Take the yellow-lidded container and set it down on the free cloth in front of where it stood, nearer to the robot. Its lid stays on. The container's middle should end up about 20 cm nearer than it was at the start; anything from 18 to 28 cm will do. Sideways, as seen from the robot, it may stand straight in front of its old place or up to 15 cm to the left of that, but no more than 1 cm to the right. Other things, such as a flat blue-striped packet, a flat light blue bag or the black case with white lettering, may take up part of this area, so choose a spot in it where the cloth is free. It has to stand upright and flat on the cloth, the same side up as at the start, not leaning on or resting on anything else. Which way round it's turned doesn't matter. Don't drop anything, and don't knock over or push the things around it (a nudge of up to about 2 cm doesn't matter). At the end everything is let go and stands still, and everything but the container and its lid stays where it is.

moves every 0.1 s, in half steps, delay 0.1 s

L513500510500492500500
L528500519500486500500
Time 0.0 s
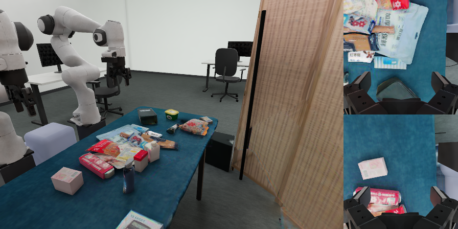C523 R369567409503600500414502550085e263486467 L428568519501600498411502546085e323485576

L562504543500474500500
L590508564501464502500
L623516585503454503500
L643526596504448505500
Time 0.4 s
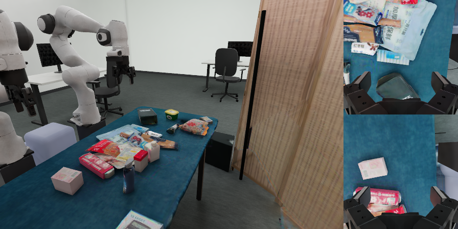C523 R369567409503600500414502550085e263486467 L437567526503600496406504533085e326484573

L653536600505444507500
L658546600505440507500
L657556599506436508500
L656562597506434508500
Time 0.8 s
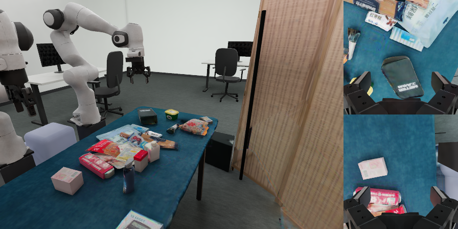C523 R369567409503600500414502550085e263486467 L457571541504600496400504504085e341479566

L653574594506432508500
L652582592505432507500
L646596588503432507500
L643606585503434507500
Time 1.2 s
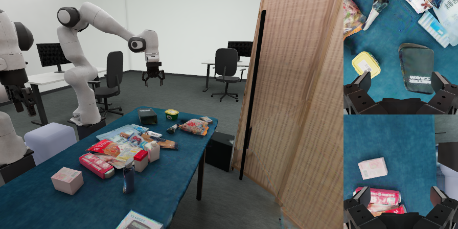C523 R369567409503600500414502550085e263486467 L477581556503600499404503470085e363478562

L632624576501436506500
L626636571501438506500
L604646556501444506500
L589652545502450504500
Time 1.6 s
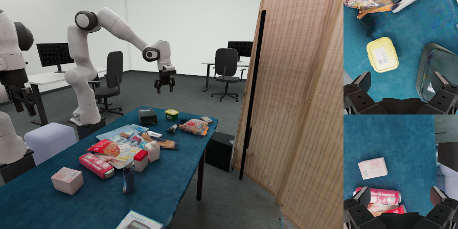C523 R369567409503600500414502550085e263486467 L493598567501600499418501443085e384483559

L565638529502458504500
L547624519502464504500
L533594512501476502500
L525570507500486500500
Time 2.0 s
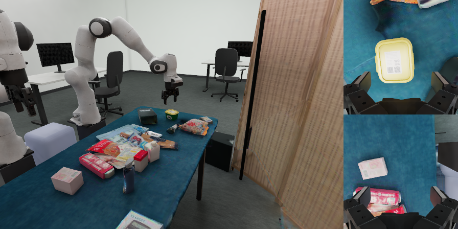C523 R369567409503600500414502550085e263486467 L500616570500600500429500429085e399490557

L518542506498492501500
L513524505498494501500
L510512504
L510508502
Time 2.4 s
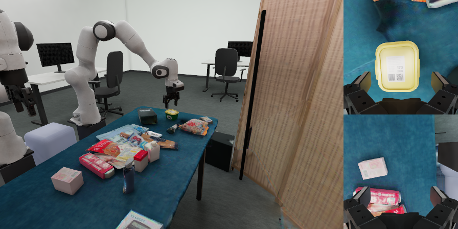C523 R369567409503600500414502550085e263486467 L501620571500600500431500428085e403493557

L508510503
L507512501
L505512502
L504510500
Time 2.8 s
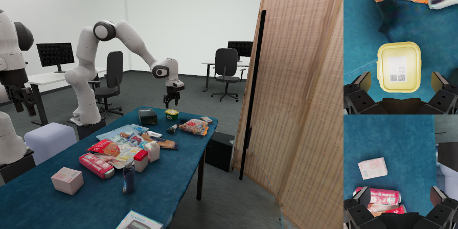C523 R369567409503600500414502550085e263486467 L502621571500600500432500427085e404493557

L504506498
hold
hold
hold
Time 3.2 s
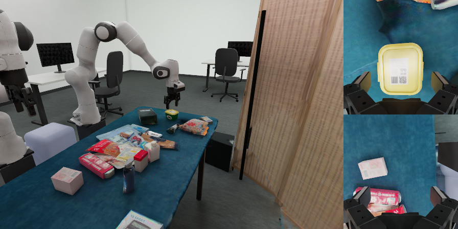C523 R369567409503600500414502550085e263486467 L503622571500600500432500427085e405494557

L497498499
L496498500
L496498500
L496498500
L496498500
L496498500
L496498500
L497510503
L499522507500498500500
L499538507
L501552506500496500500
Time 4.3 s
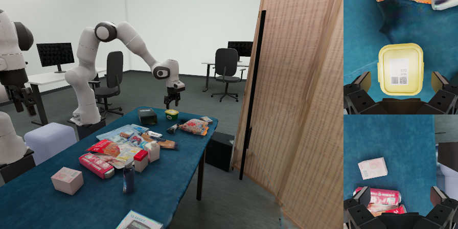C523 R369567409503600500414502550085e263486467 L502623572499600500433499426085e406495557

L502556506
L506554504
L508546503
L510538502
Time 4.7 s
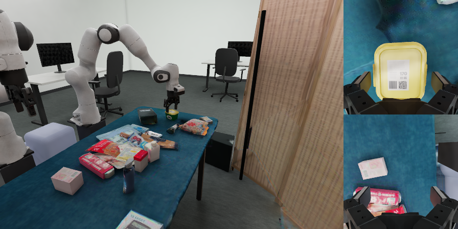C523 R369567409503600500414502550085e263486467 L501630572498600499434498425085e409497557

L510530502
L510524502
L510518502500502496460
L512512503500502496460
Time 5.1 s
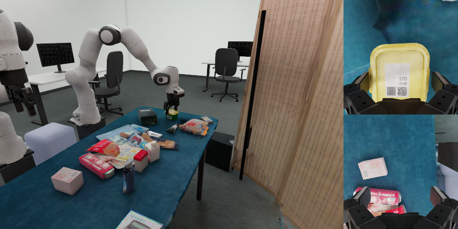C523 R369567409503600500414502550085e263486467 L501633572498600499434498425081e410499557

L510508504501502497460
L510508502501504497460
L510508502501504497460
L510508502501504497460
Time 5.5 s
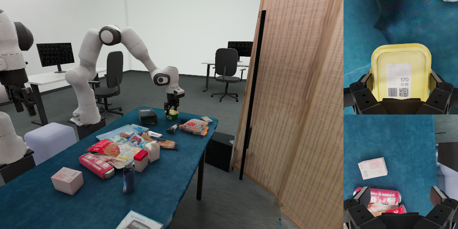C523 R369567409503600500414502550085e263486467 L501633572499600499434499425073e411499557

L510508502
L510508502
L508508503
L507508501
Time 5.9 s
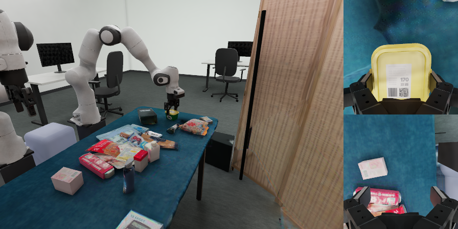C523 R369567409503600500414502550085e263486467 L502633572499600500433499426073e411499557

L503496503
L503484501
L499458503
L496434502
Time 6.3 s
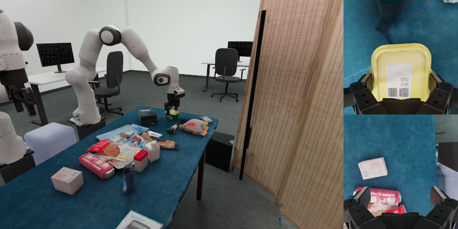C523 R369567409503600500414502550085e263486467 L503633572500600500433500426073e410499557

L494422501
L486416502
L478426500
L472442501
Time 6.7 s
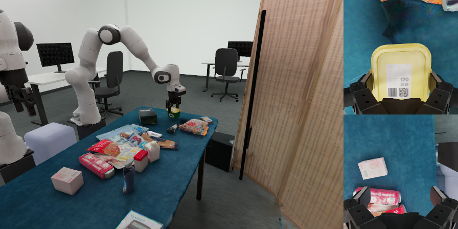C523 R369567409503600500414502550085e263486467 L505627572503600499433501426073e409498557

L471454499502500506490
L470464500503500507490
L470466500503500507490
L470466500501498508490
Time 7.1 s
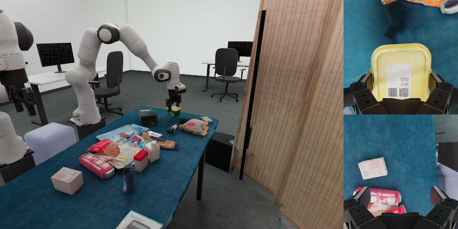C523 R369567409503600500414502550085e263486467 L505626572502600500432501426073e408496557

L473466498
L480472498
L486482497
L490494498
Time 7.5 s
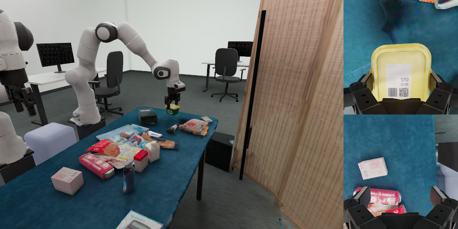C523 R369567409503600500414502550085e263486467 L502621572499600500433500426073e405494557

L496504500
L500508500
L504508500
L507504501
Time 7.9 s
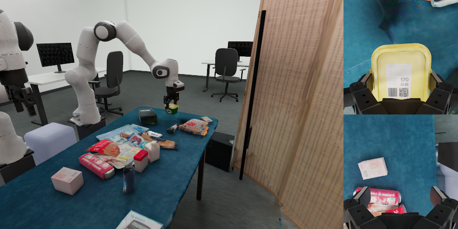C523 R369567409503600500414502550085e263486467 L501621572499600500434499425073e404493557

L509504501
L509504501
L509504501
L509504501
L509504501
L509504501
L498492512
L489480520
L457470547
L428458570
L392460594
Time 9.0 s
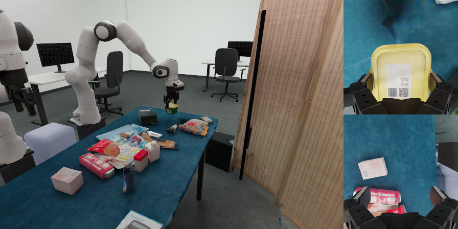C523 R369567409503600500414502550085e263486467 L500620577499600501435500424073e402492558

L365462607
L350472612497504497490
L344478609497506497490
L345488601496506495490
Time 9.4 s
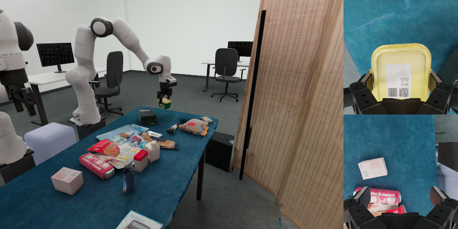C523 R369567409503600500414502550085e263486467 L483617596498600502435500424073e393487563

L351494594496506495490
L376524572496506495490
L402550550497506497490
L437568520497506497490
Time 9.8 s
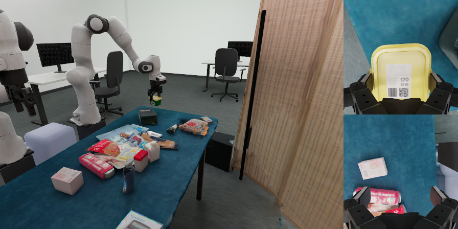C523 R369567409503600500414502550085e263486467 L465620611499600501435500424073e387484568

L464576498497506497490
L485568489
L493556490
L495542493
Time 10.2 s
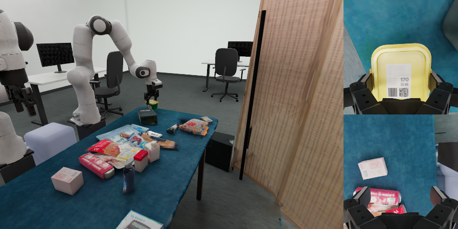C523 R369567409503600500414502550085e263486467 L461629611499600501434500425073e390485568

L497532497
L496518500497502497514
L496510500497502497512
L497504499497502497512
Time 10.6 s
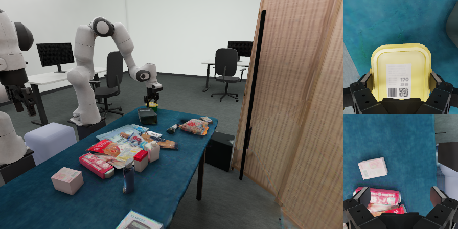C523 R369567409503600500414502550085e263486467 L461633611499600501434500425078e393487568

L497502499497502497506
L497504497
L495504498
L495504498
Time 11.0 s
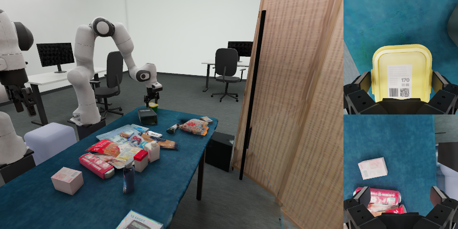C523 R369567409503600500414502550085e263486467 L461633611500600501434500425085e393487569

L495502498
L495502498
L497502497
L497502497
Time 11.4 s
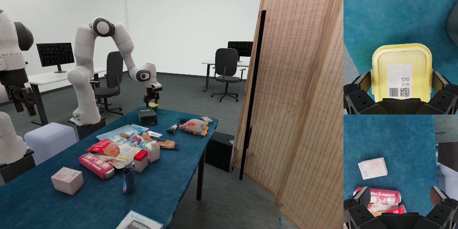C523 R369567409503600500414502550085e263486467 L461633611500600500433500426085e393487569

L497492497
L497482497
L497462499
L497442499
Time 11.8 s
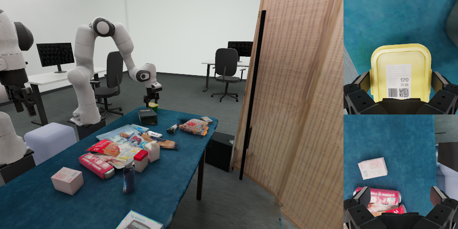C523 R369567409503600500414502550085e263486467 L461633611501600500433500426085e392486569

L495418498
L490402496
L488406492
L487418490
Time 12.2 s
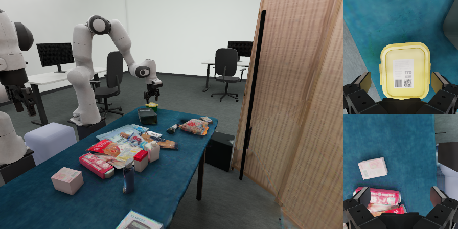C523 R369567409503600500414502550085e263486467 L463623612502600500432502427085e386484569

L485446491500496504500
L483470492501496506500
L483486492501496506500
L483494492499496507500
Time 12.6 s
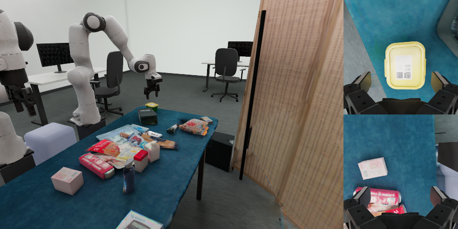C523 R369567409503600500414502550085e263486467 L463617612503600500432502426085e380481569

L484494494501496506500
L486492493501496506500
L490492496
L494492496
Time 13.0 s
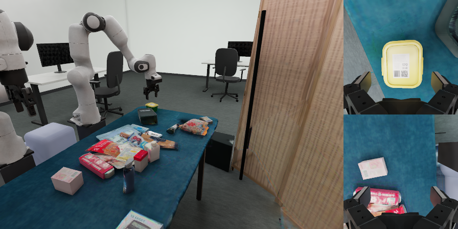C523 R369567409503600500414502550085e263486467 L461617611500600500433501426085e380481568

L495494498
L497496499
hold
hold
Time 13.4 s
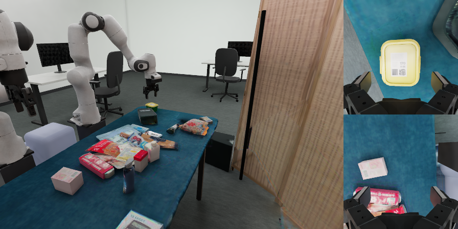C523 R369567409503600500414502550085e263486467 L461616611500600500434500425085e378481568

hold
hold
hold
hold
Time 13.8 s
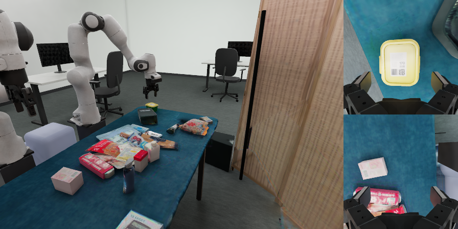C523 R369567409503600500414502550085e263486467 L461616611500600500434500425085e378481568

hold
hold
hold
hold
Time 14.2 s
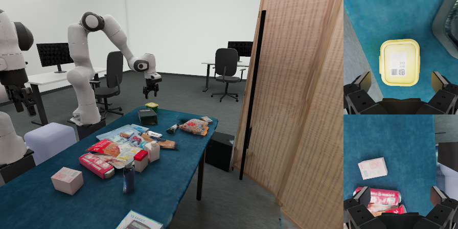C523 R369567409503600500414502550085e263486467 L461616611500600500434500425085e378481568

hold
hold
hold
hold
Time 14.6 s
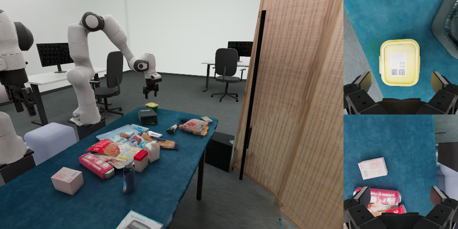C523 R369567409503600500414502550085e263486467 L461616611500600500434500425085e378481568

done
